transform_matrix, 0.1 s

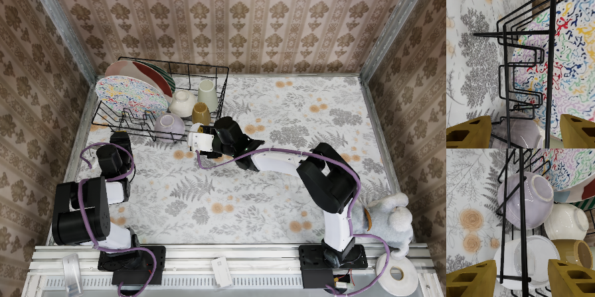R 363 104 128, 52 68 -51, 78 -13 62, 39. L 368 364 106, 93 12 -35, 36 -4 93, 48. Camera -164 24 992, 49 0 -87, 0 -100 0
right matrix: -0.354 0.778 0.519 0.363 0.720 -0.128 0.683 0.104 0.597 0.615 -0.514 0.128; gripper: 0.039
left matrix: -0.096 0.358 0.929 0.368 0.992 -0.042 0.119 0.364 0.082 0.933 -0.351 0.106; gripper: 0.048

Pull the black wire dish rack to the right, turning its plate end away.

right matrix: -0.384 0.776 0.500 0.361 0.707 -0.101 0.700 0.113 0.594 0.622 -0.510 0.131; gripper: 0.038
left matrix: -0.138 0.295 0.945 0.378 0.988 -0.028 0.153 0.373 0.071 0.955 -0.288 0.125
